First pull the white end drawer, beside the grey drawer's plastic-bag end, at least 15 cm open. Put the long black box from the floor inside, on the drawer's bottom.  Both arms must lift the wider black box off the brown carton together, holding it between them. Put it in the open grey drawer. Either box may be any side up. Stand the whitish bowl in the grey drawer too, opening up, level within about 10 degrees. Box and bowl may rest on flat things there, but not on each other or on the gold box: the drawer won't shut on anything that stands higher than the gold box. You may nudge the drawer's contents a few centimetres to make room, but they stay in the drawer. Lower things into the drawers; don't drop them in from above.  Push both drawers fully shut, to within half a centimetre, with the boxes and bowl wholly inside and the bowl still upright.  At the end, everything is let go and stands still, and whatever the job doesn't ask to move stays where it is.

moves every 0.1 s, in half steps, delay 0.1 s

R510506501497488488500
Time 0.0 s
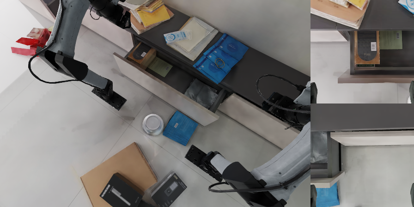C572 R612630288523590537582502443098 L459626392528588539583499444099

R519512499496478476500
R522526497492468470493
R519530492488462467493
R518532491487458466492
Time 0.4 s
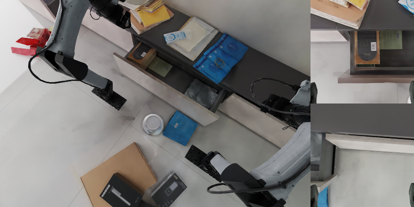C572 R615634290527588539588494452093 L459626392528588539583499444099

R521536491486456464495
R519536492484456465493
R517536493484456465495
R517534496487454466494
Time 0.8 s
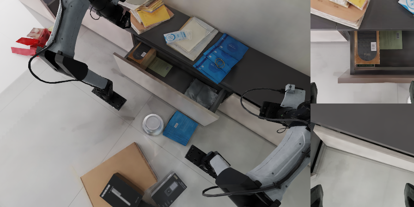C572 R618641290533585540593477473084 L459626392528588539583499444099

R513536498488452467500
R511534502488450467493
R508536504489450469495
R508534504489450469493
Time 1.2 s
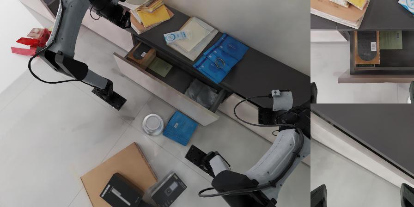C572 R622647290538582542592462493077 L459626392528588539583499444099

R509536503489450469495
R509534503489450466493
R509536503489450466495
R509538503488450467493
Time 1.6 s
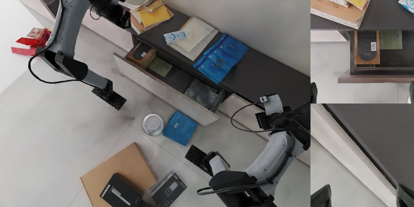C572 R625655291540578547582446518067 L459626392528588539583499444099

R509542503486450468495
R509550506486450471494
R509558506485450474500
R512560507485452474493
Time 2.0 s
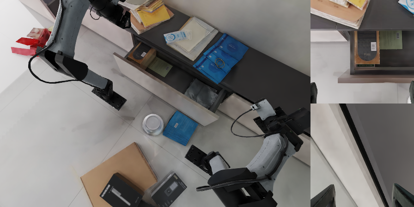C572 R628662292542574552566436539059 L459626392528588539583499444099

R512558507485454474494
R509556511490460478495
R509554513492468484500
R502542511494478492500
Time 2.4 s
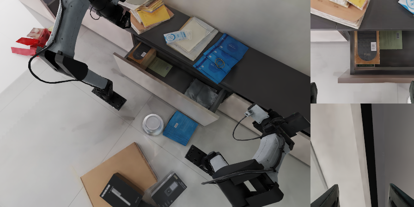C572 R631672293541572556547431555051 L459626392528588539583499444099

R502536511497486495500
R505530511498494497500
R504532509
R501530509
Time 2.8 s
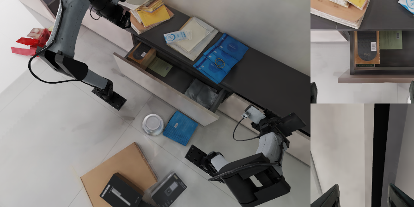C572 R633677295540572557541430559051 L459626392528588539583499444099

R503526508
R500524507
R498518504
R494506502
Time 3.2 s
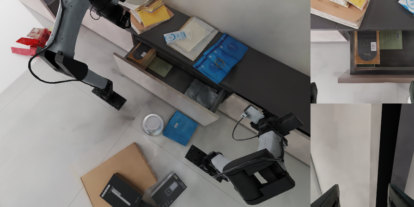C572 R634680296540572556541431559051 L459626392528588539583499444099

R494494502
R494492502
R498490504
R499486506
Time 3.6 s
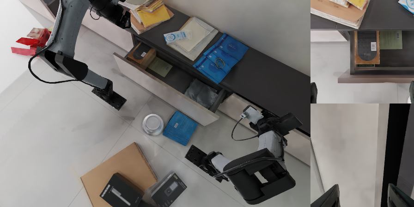C572 R633681295539573556542432560051 L459626392528588539583499444099

R499486506
R501486504
R501486504
R501486504
R502486506
R502486506
R501486504
R501486504
R501486504
R502486506
R511488517505500497500
R522490529507500496500
R524498529504502495500
R524508525
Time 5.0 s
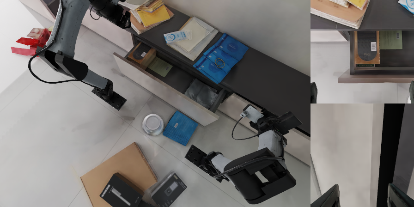C572 R634681298540572557540431560051 L459626392528588539583499444099

R522512519
R522510519
R521510520
R520510523
